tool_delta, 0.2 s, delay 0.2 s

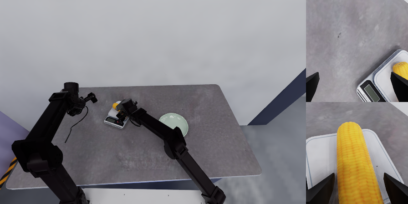R -197 740 563, -50 60 62, 65 -21 73, 66. L -396 634 514, -6 84 53, 82 -27 51, 87. Camera 809, 0 76 65, 100 0 0

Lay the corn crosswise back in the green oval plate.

R498500502500500500434 L500500500500500500501
